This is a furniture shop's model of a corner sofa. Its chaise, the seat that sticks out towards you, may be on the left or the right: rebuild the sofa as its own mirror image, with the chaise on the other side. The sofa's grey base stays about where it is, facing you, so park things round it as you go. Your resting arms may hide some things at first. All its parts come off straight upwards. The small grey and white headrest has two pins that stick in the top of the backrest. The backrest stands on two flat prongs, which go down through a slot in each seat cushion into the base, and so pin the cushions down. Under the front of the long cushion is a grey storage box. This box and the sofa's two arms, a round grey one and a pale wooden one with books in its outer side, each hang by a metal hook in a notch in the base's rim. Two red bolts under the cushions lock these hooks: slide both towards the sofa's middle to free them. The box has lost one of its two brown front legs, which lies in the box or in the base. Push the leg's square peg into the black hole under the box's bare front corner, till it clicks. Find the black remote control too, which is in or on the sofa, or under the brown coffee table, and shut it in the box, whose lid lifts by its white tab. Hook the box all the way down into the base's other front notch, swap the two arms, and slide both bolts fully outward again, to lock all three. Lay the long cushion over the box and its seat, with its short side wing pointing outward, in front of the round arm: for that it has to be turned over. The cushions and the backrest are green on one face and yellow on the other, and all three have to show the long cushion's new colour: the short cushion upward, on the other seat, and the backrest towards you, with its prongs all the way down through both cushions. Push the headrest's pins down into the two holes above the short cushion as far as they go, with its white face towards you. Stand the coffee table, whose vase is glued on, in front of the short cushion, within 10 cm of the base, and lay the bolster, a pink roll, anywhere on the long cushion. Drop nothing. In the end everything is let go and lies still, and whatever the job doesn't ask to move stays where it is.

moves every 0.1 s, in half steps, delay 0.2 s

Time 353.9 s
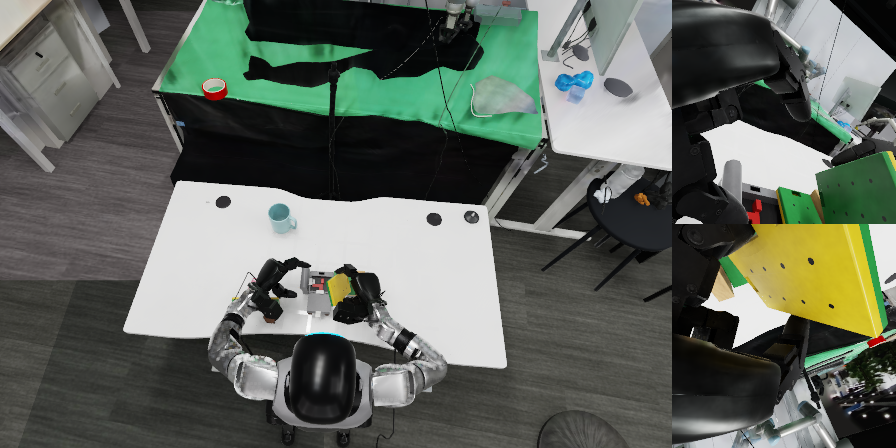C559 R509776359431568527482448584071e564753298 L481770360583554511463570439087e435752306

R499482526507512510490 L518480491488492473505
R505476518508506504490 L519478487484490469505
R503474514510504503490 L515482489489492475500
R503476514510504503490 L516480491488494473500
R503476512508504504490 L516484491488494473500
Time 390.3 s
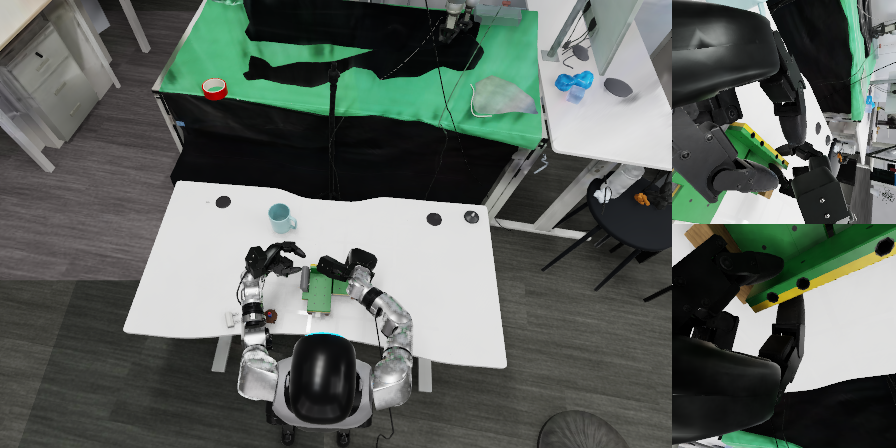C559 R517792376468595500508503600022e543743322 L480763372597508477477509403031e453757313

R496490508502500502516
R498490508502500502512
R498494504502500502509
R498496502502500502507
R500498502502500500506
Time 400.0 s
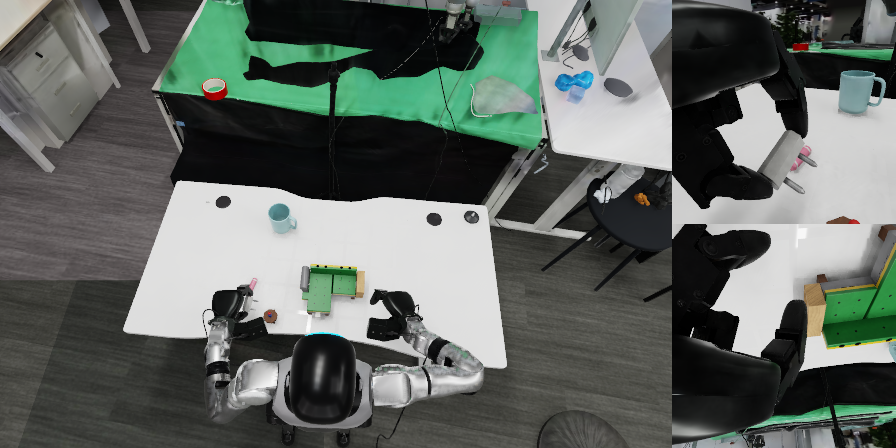C559 R537784340451587503467479592046e579732289 L440789350516593534475537411044e436760276

R502502500498500500505 L572466526526528529490
R502502500500500500505 L574466526524528529490
R502502500500500500505 L576468526524528529490
R500500500500500500505 L551478517517518519490
R498500500500500500505 L551482515517518519490
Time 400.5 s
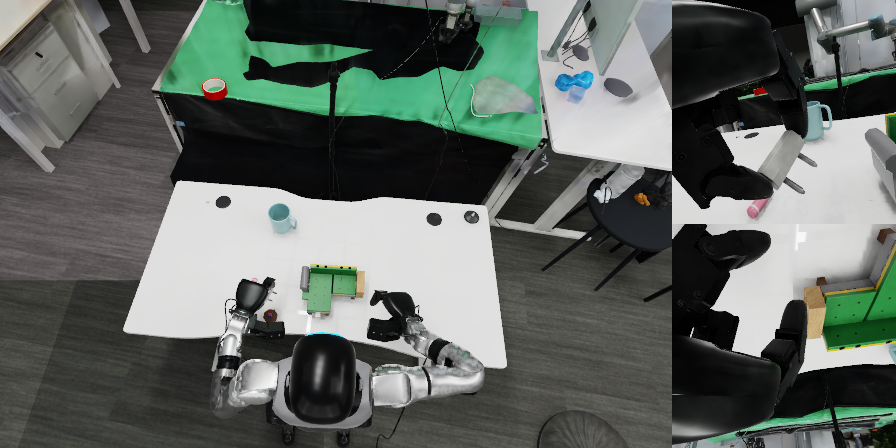C559 R537785340451587502467479592046e579732289 L455782355505588547447543427044e438761279

R500500500500500500505 L561478521519522521490
R498498500500500500505 L553478519517518515490
R498498500500500500505 L557480517515518517490
R498498500500500500505 L565480520517520519490
R500500500500500500505 L555480519517516515490
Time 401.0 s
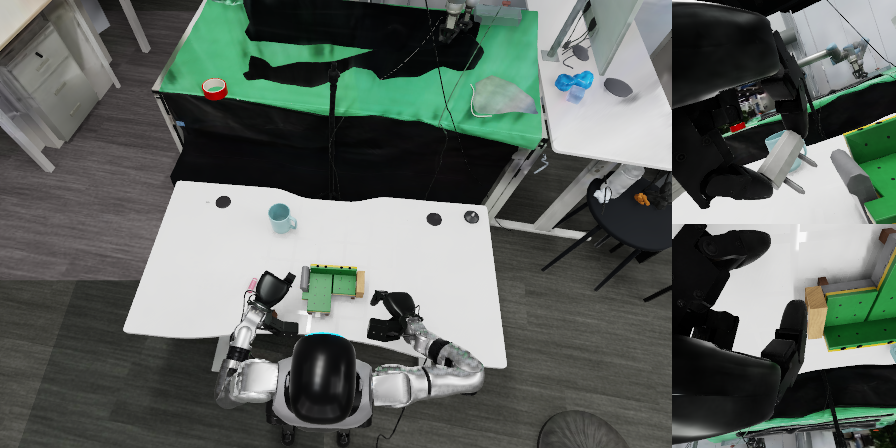C559 R537785340451587502467479592046e579732289 L467778359500582557429540442044e439762285

R500500500500500500505 L557484517517518517490
R500500500500500500505 L563484520517522521490
R500500500500500500505 L555484519515518517490
R500500500500500500505 L557490517515518517490
R500500500500500500505 L567490520515522519490
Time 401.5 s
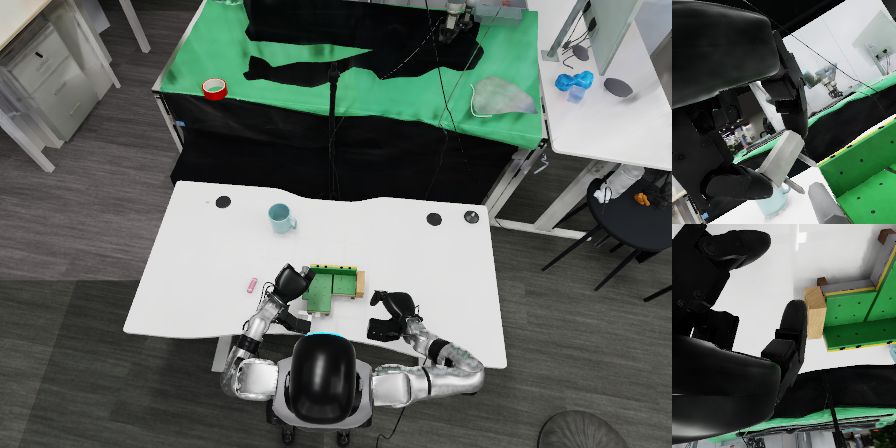C559 R537785340451587502467479592046e579732289 L479774364498574567416535459044e442762293

R500500500500500500505 L557488519515518515490
R500500500500500500505 L559494517515520517490
R500500500500500500505 L569494520517524521490
R500500500500500500505 L559490519515520517490e513482547
R500500500500500500505 L561494519515520517490e515478549
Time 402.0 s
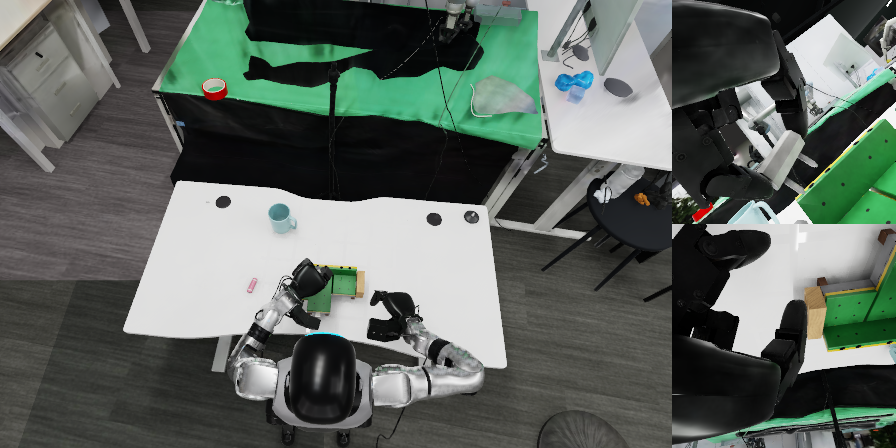C559 R537785340451587502467479592046e579732289 L491773368498566575406525475044e446761301

R500500500500500500505 L563496518517520517490
R500500500500500500505 L555496517513518513490
R500500500500500500505 L549498515513516513490
R500500500500500500505 L545498517513516513490e518474541
R500500500500500500505 L545496517513516511490e518470541
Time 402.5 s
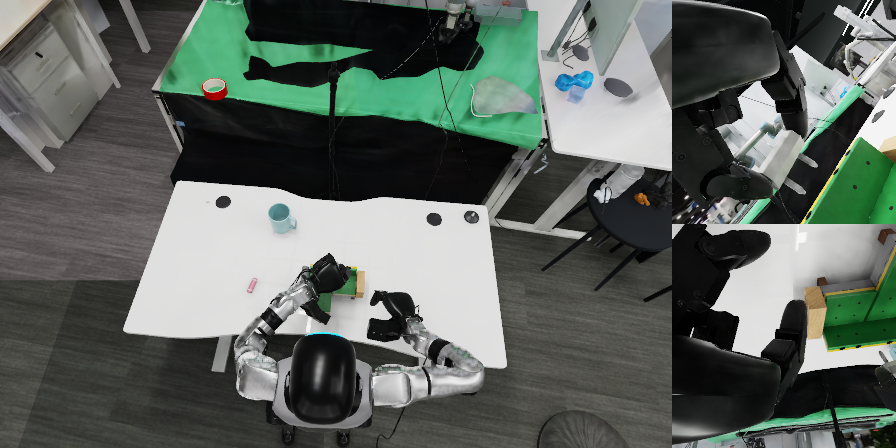C559 R537785340451587502467479592046e579732289 L503773372501558581401512493044e450757312

R500500500500500500505 L537496514510512507490
R500500500500500500505 L527496509506506504490
R500500500500500500505 L524496507506506502490
R500500500500500500505 L523496509508506500490e509484520
R500500500500500500505 L521498509508504500490e509482520
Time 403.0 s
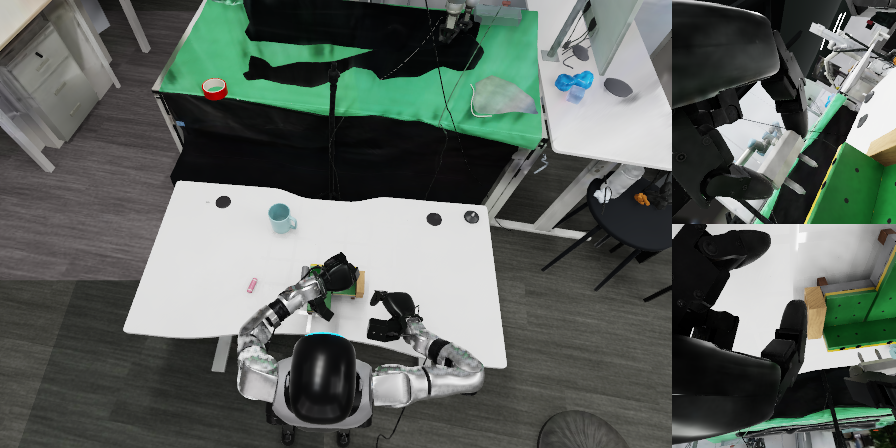C559 R537785340451587502467479592046e579732289 L509775374503554584400502503044e453753318

R500500500500500500505 L521498509506504498490
R500500500500500500505 L516502507504502498490
R500500500500500500505 L519498509506504498490
R500500500500500500505 L516490507506502498490
R500500500500500500505 L510486507506502498490
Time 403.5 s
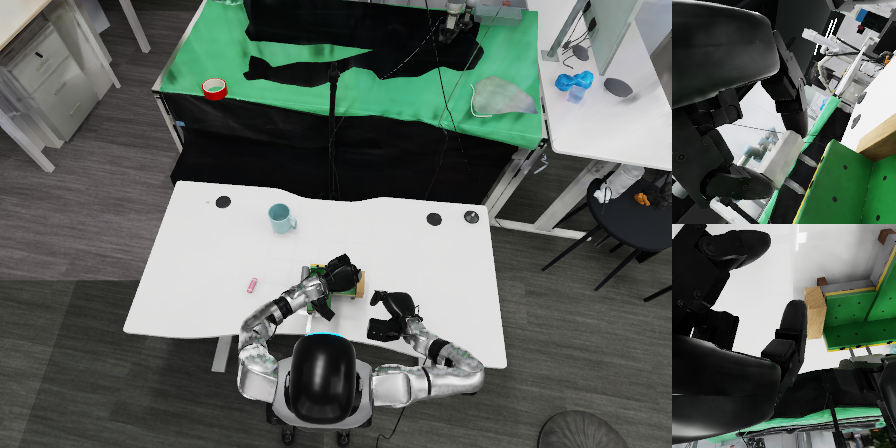C559 R537785340451587502467479592046e579732289 L512778375504552585400499506044e455751320

R500500500500500500505 L510486503
R500500500500500500505 L512486503
R500500500500500500505 L510484505
R500500500500500500505 L510486505
R500500500500500500505 L508486504
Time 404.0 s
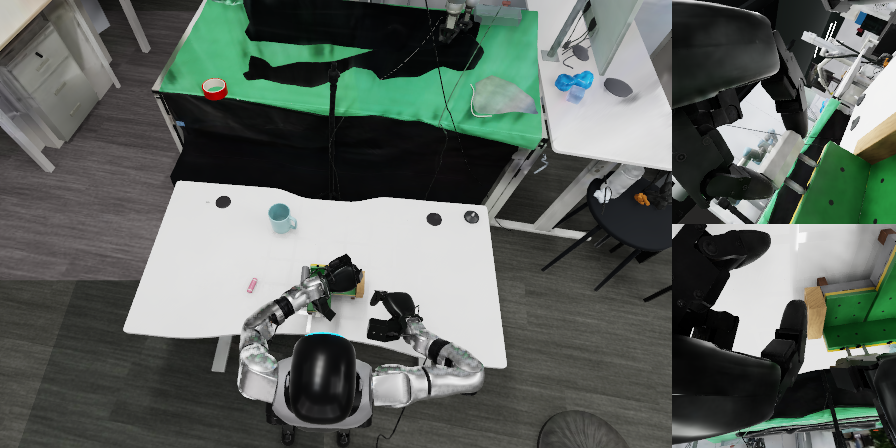C559 R537785340451587502467479592046e579732289 L513778375505551586400499507044e456751320

R500500500500500500505 L504490504
R500500500500500500505 L504492502
R500500500500500500505 L502496502
R500500500500500500505
R500500500500500500505
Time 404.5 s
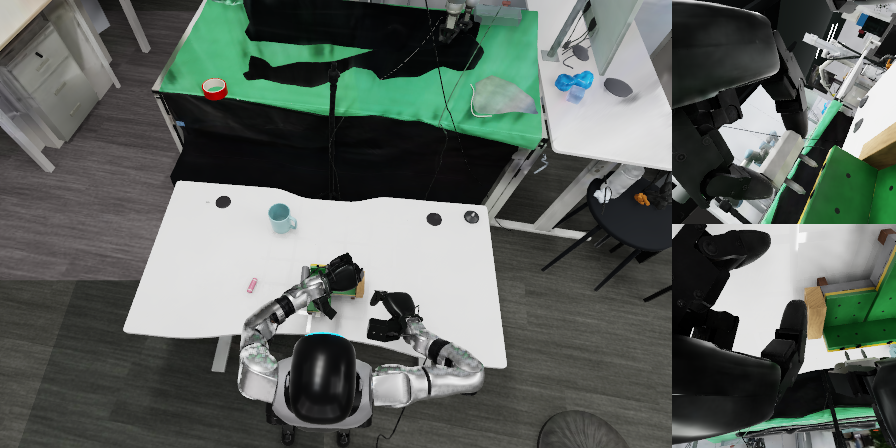C559 R537785340451587502467479592046e579732289 L513777375506550586400500507044e456751321

R500500500500500500505
R500500500500500500505
R500500500500500500505 L500500498506498500490
R500500500500500500505 L500502494514498499490
R500500500500500500505 L500504494512498499490
R500500500500500500505 L502504494
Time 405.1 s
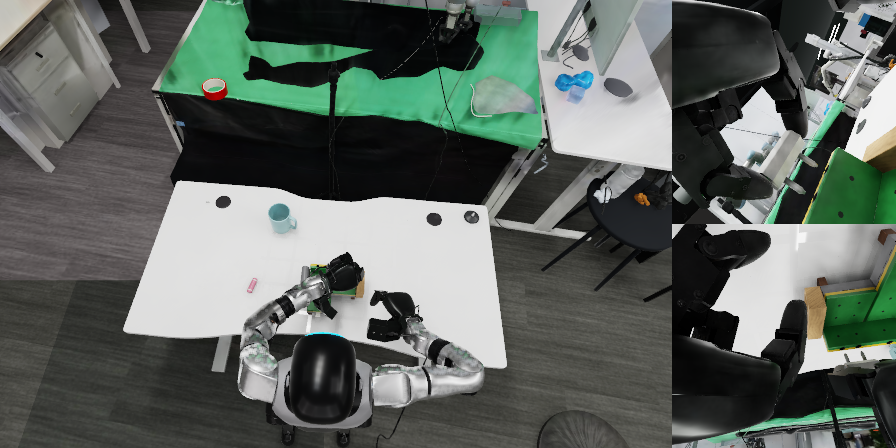C559 R537785340451587502467479592046e579732289 L513776376506548588400500506044e456751321

R500500500500500500505 L502502496
R500500500500500500505 L502504494
R500500500500500500505 L502504494
R500500500500500500505 L500504496
R500500500500500500505 L500504498
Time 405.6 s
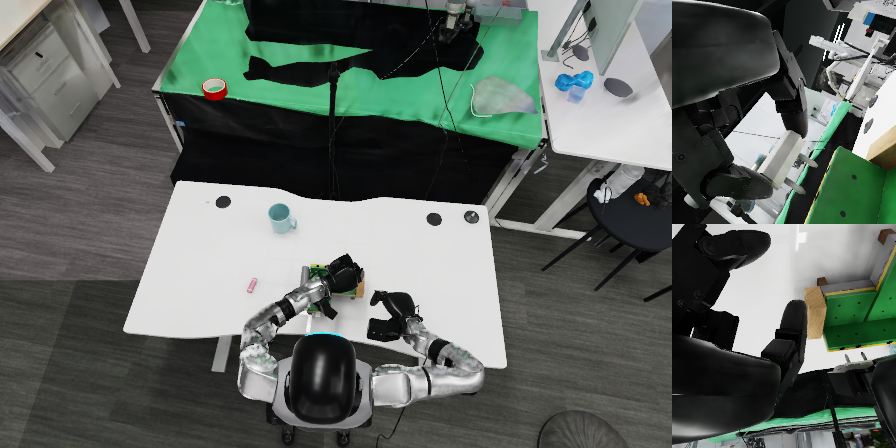C559 R537785340451587502467479592046e579732289 L513776375505544590400500506044e456752320

R500500500500500500505
R500500500500500500505
R500500500500500500505
R500500500500500500505 L498504498
R500500500500500500505 L498510498
R500500500500500500505 L500510500
R500500500500500500505 L498508502
R500500500500500500505 L500506500e499486512
R500500500500500500505 L500506500e497484514
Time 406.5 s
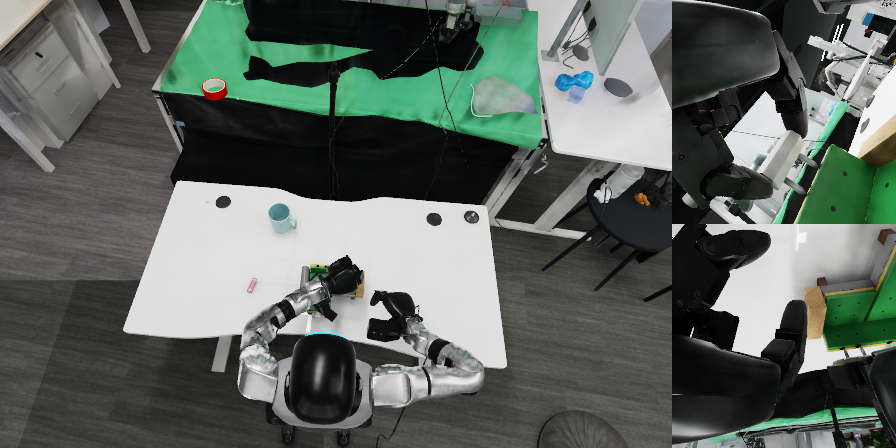C559 R537785340451587502467479592046e579732289 L513778375505544589400500506044e456752319

R500500500500500500505 L500512500
R500500500500500500505 L496518502
R500500500500500500505 L496516504
R500500500500500500505 L498518502
R500500500500500500505 L496518502
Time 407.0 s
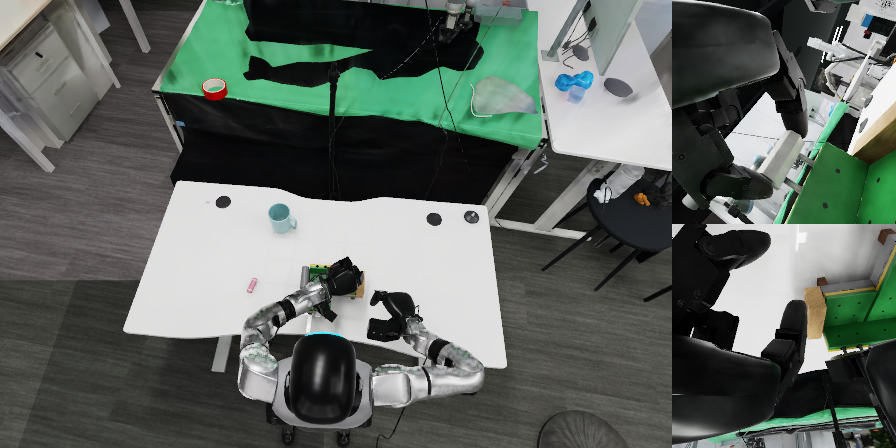C559 R537785340451587502467479592046e579732289 L513780375506544590400500507044e457751321

R500500500500500500505 L496512502
R500500500500500500505 L498506502e500492506
R500500500500500500505 L498504502e500492508
R500500500500500500505
R500500500500500500505 L496502500
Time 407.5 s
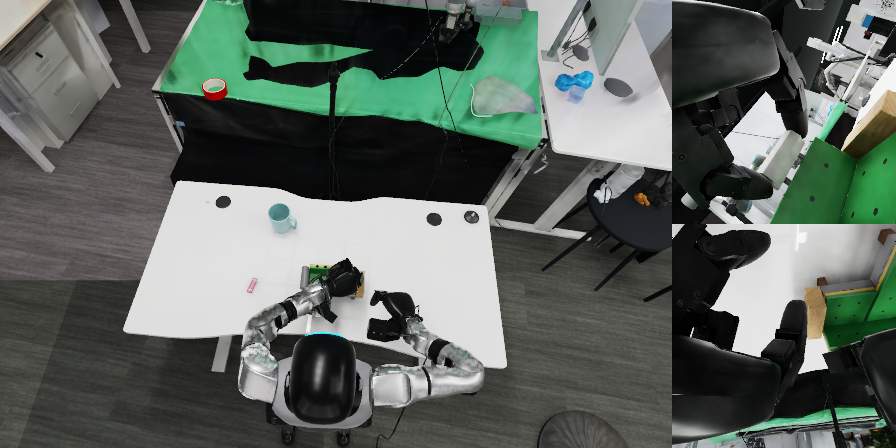C559 R537785340451587502467479592046e579732289 L514782375506544590400500507044e458752320

R500500500500500500505
R500500500500500500505
R500500500500500500505
R500500500500500500505
R500500500500500500505 L500502500498500500540
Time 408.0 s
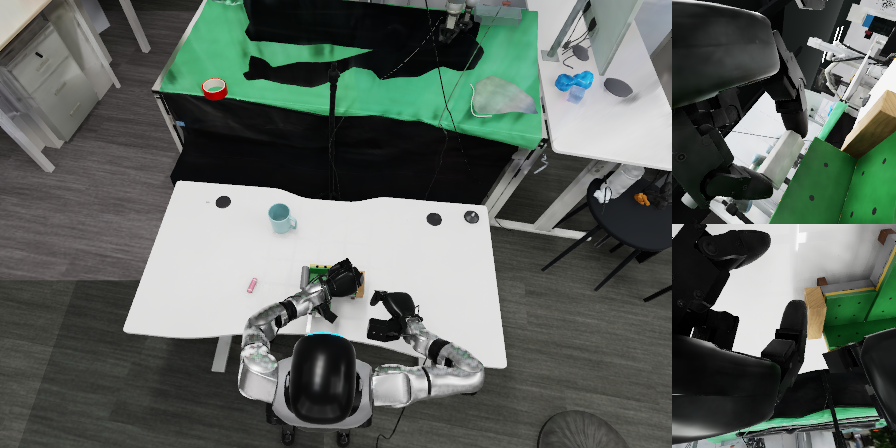C559 R537785340451587502467479592046e579732289 L514782375506544590400500506044e458751321

R500500500500500500505 L500502500498500500540
R500500500500500500505 L500502500498500500537
R500500500500500500505 L500498502500500500525
R500500500500500500505 L500498502500500500517
R500500500500500500505 L500500502500500500512
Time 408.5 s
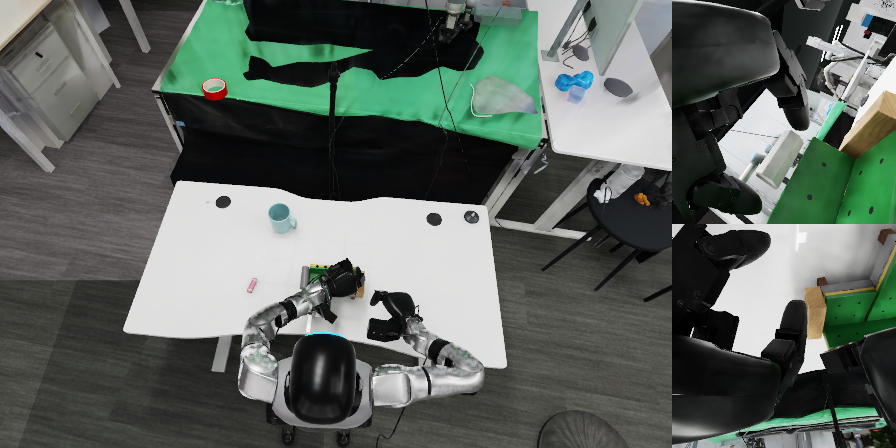C559 R537785340451587502467479592046e579732289 L514782374506545589400500506068e458751321

R500500500500500500505 L500500502500500500508
R500500500500500500505 L500500500500500500507
R500500500500500500505 L502498500500500500506
R500500500500500500505 L502498498500500500505
R500500500500500500505 L502498498500500500505
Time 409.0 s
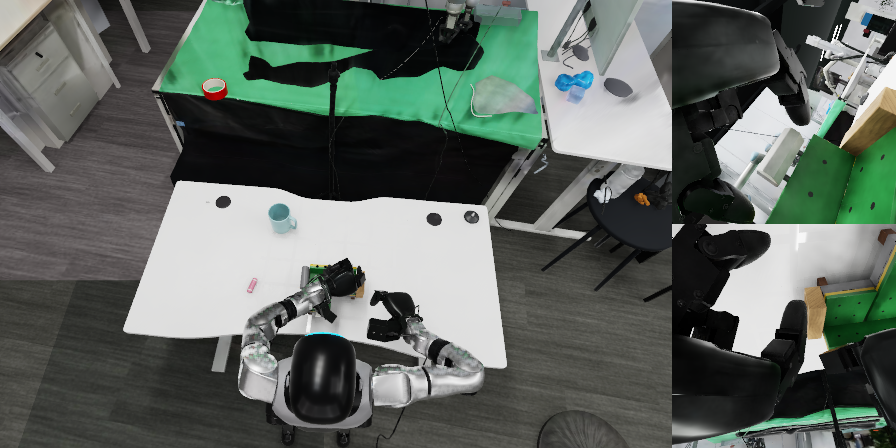C559 R537785340451587502467479592046e579732289 L513782375505545589400500506077e458751321

R500500500500500500505 L506486498504502498505
R500500500500500500505 L506476498506504496500
R500500500500500500505 L506466498506504496500
R500500500500500500505 L504464498
R500500500500500500505 L490464495496498500500
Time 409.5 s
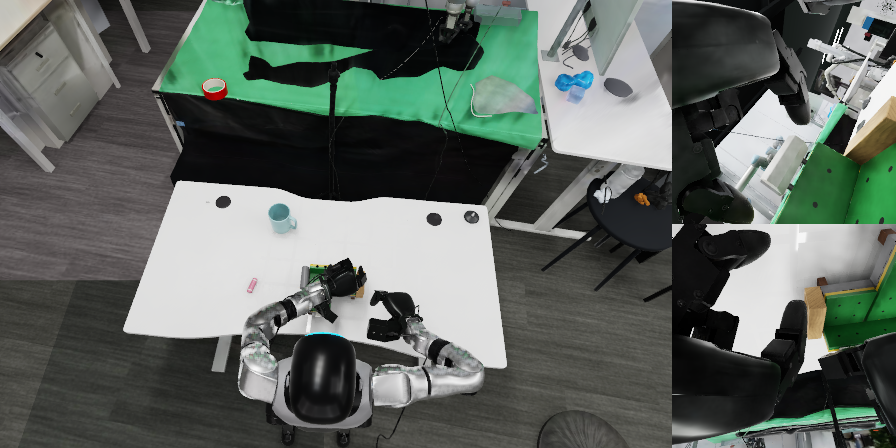C559 R537785340451587502467479592046e579732289 L514780374507544590400501508078e457750321

R500500500500500500505 L475466489490498505500
R500500500500500500505 L453478479484500503496
R500500500500500500505 L442488469482502501500
R500500500500500500505 L440496467482502499500
R500500500500500500505 L442504465482504499500
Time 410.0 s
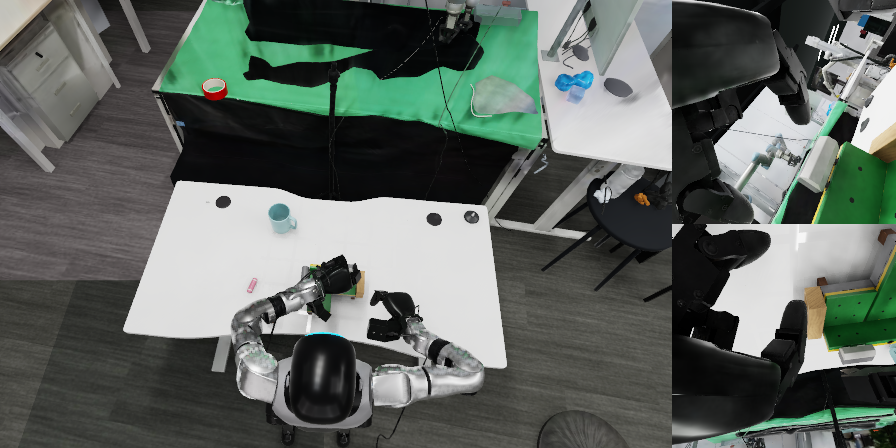C559 R537785340451587502467479592046e579732289 L507774373505548588400499507078e448746321

R500500500500500500505 L434510468484502499500
R500500500500500500505 L436512468484504499500
R500500500500500500505 L436514468486504499491
R500500500500500500505 L436516468486504499491
R500500500500500500505 L434520468486504499494
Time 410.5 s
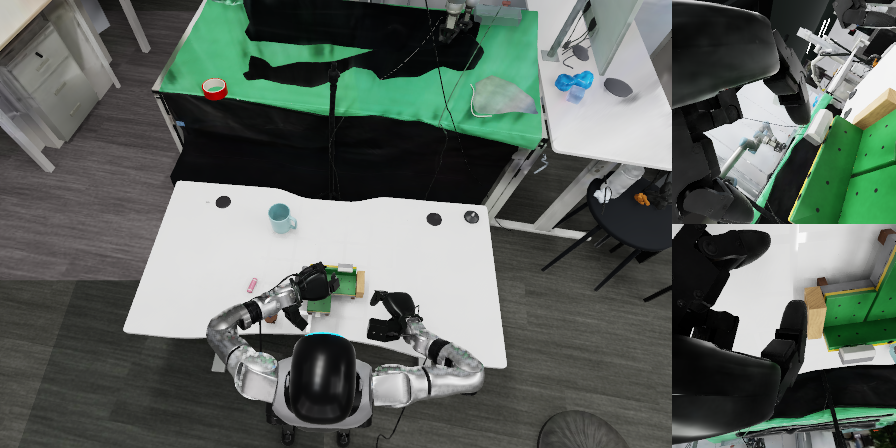C559 R537785340451587502467479592046e579732289 L492776366506559581400498508077e435742316

R500500500500500500505 L434522468486504497493
R500500500500500500505 L434528466486502499495
R500500500500500500505 L434530468486502499500
R500500500500500500505 L434534466486502501500
R500500500500500500505 L432540464484502501500
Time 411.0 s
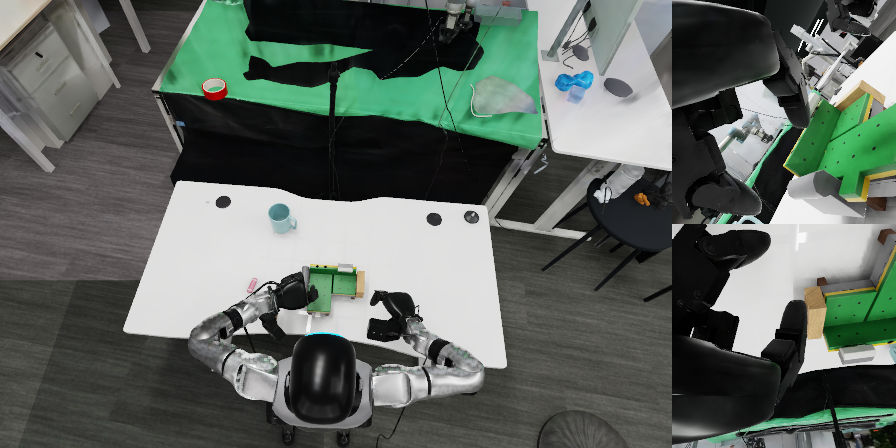C559 R537785340451587502467479592046e579732289 L477782358508567574401499512068e427738308

R500500500500500500505 L432542462482502501500
R500500500500500500505 L436542464484502501500
R500500500500500500505 L444540465484500503500
R500500500500500500505 L450536469486500505500
R500500500500500500505 L458530474488500505500
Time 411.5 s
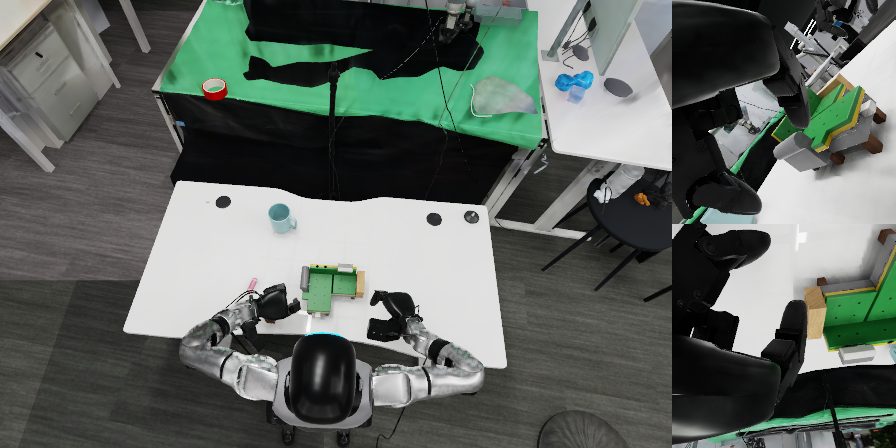C559 R537785340451587502467479592046e579732289 L465789351511574567401501515067e423736304

R500500500500500500505 L463528478490500505500
R500500500500500500505 L467524480492498504500
R500500500500500500505 L471522482492498504500
R500500500500500500505 L477520483494500502500
R500500500500500500505 L475520485494500504500
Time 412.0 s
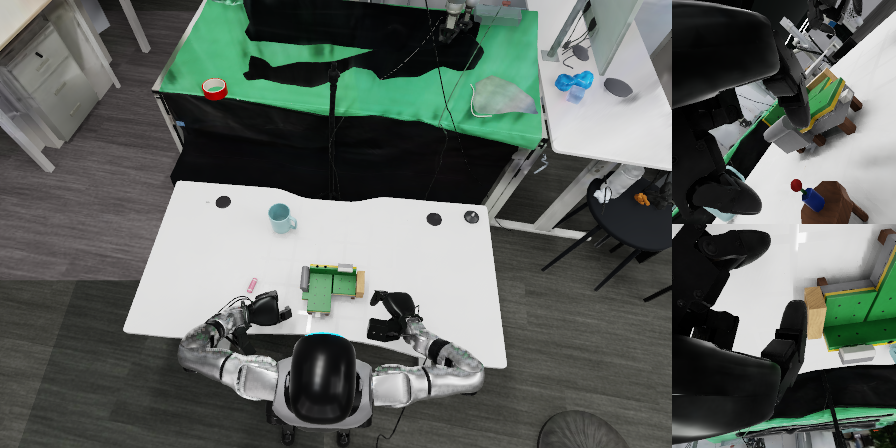C559 R537785340451587502467479592047e579732289 L459794347511578562401502516067e423736302

R500500500500500500505 L477520483494500504500
R500500502500500500505 L479520483492498504500
R500500500500500500505 L481518483494498502500
R500500500500500500505 L483514487494498502500
R500500502500500500505 L485510491
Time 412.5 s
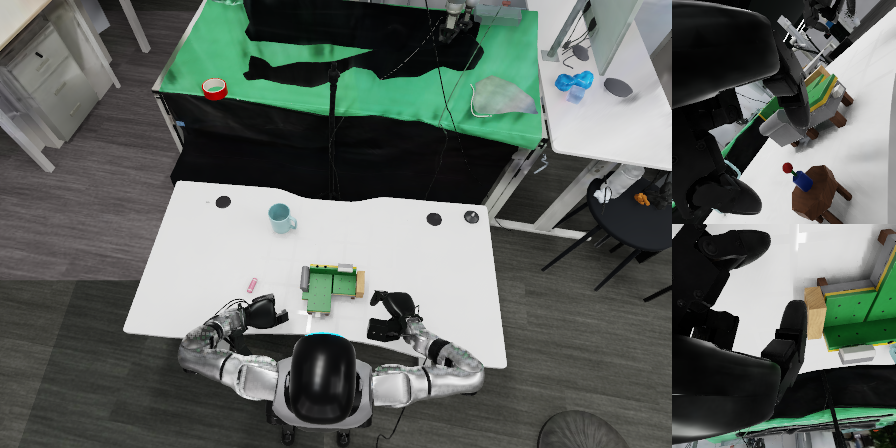C559 R537785340451587502467480592047e579732289 L456796345511579560401502517067e423737302

R500500502500500500505 L488508493
R500500502500500500505 L490508493
R500498502502500500505 L490508493
R500498500502500500505 L490506493
R500498500500500500505 L492506494
R500498500500500500505 L494504496
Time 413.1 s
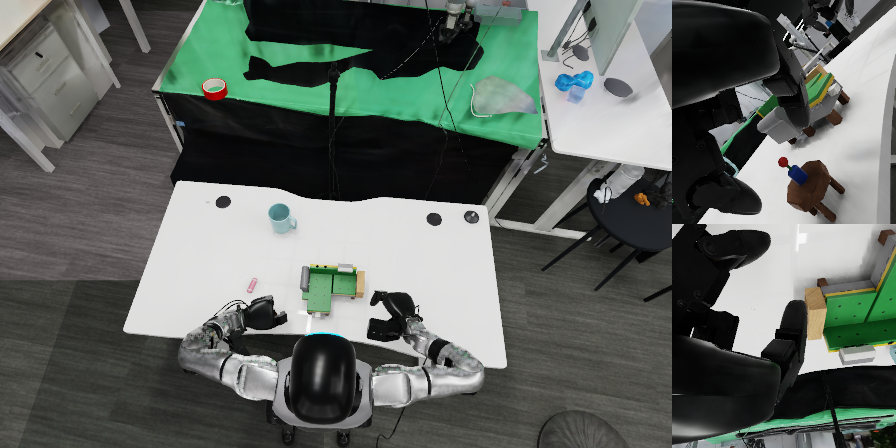C559 R537785340451587502467480592047e579732289 L456797344511580559401502516067e423737302

R500500500500500500505 L494502498
R500500500500500500505
R500500500500500500505
R500500500500500500505
R500500500500500500505
R500500500500500500505 L500514500
R500500500500500500505 L500524500
R500500500500500500505 L498528500
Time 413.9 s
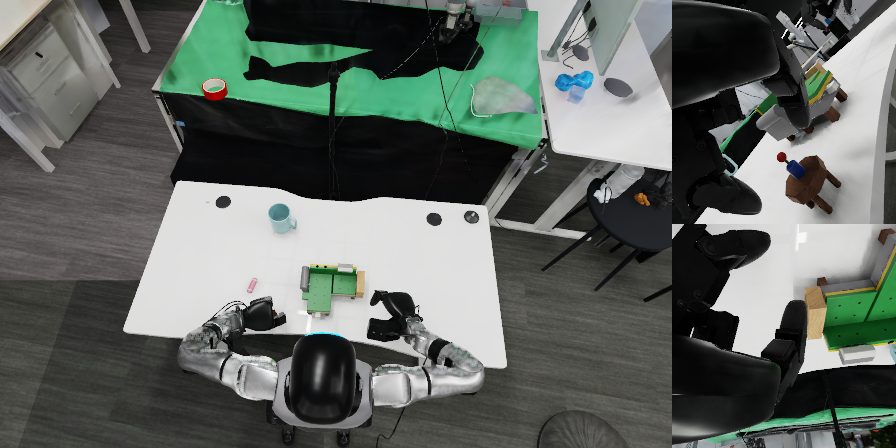C559 R537785340451587502467480592047e579732289 L455798344510581558401501516067e423737301

R500500500500500500505 L498520500
R500500500500500500505 L500516500
R500500500500500500505 L502516500
L502518502
L502518502
